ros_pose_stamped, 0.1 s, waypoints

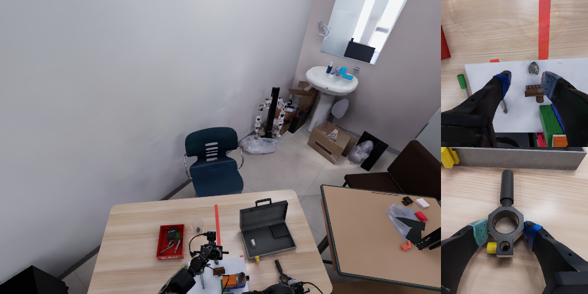R 170 -303 14, 88 16 -46, 18 -98 0, 42. L 297 50 90, 28 -1 -96, -9 -100 -2, 39. Camera -103 26 1256, 70 -5 -71, -8 -100 -1
right_pose: {position: {x: 0.1703, y: -0.3030, z: 0.0144}, orientation: {x: -0.850, y: -0.077, z: -0.519, w: 0.046}}
right_gripper: {position: 0.0420}
left_pose: {position: {x: 0.2969, y: 0.0500, z: 0.0897}, orientation: {x: -0.989, y: 0.044, z: -0.144, w: 0.001}}
left_gripper: {position: 0.0388}

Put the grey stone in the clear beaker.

right_pose: {position: {x: 0.1701, y: -0.3030, z: 0.0139}, orientation: {x: -0.850, y: -0.082, z: -0.518, w: 0.048}}
right_gripper: {position: 0.0287}
left_pose: {position: {x: 0.2755, y: 0.0315, z: 0.0697}, orientation: {x: -0.989, y: 0.045, z: -0.137, w: -0.003}}
left_gripper: {position: 0.0401}
